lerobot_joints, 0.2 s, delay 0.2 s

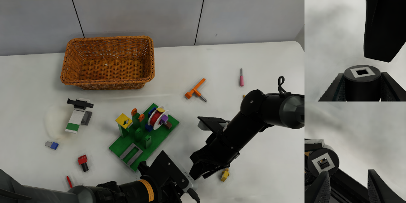R joints 18 95 -37 43 58 -33, 150 -117 73, -34 50 -79, 20 -79 -58, 35. L joints -71 104 -31 -4 -25 -20, 134 -68 65, 27 -69 -67, -79 -55 26, 31. Camera -1 15 684, 52 -4 -85, -9 -100 0
{"right_j1.pos": 18.1, "right_j2.pos": 95.2, "right_j3.pos": -37.4, "right_j4.pos": 43.1, "right_j5.pos": 58.0, "right_j6.pos": -32.7, "right_grip.pos": 35, "left_j1.pos": -70.6, "left_j2.pos": 104.1, "left_j3.pos": -31.3, "left_j4.pos": -4.2, "left_j5.pos": -25.2, "left_j6.pos": -19.8, "left_grip.pos": 31}

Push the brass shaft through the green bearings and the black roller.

{"right_j1.pos": 16.2, "right_j2.pos": 87.3, "right_j3.pos": -34.3, "right_j4.pos": 26.1, "right_j5.pos": 45.3, "right_j6.pos": -13.8, "right_grip.pos": 34, "left_j1.pos": -67.0, "left_j2.pos": 103.6, "left_j3.pos": -42.2, "left_j4.pos": -0.1, "left_j5.pos": -2.9, "left_j6.pos": -38.0, "left_grip.pos": 0}
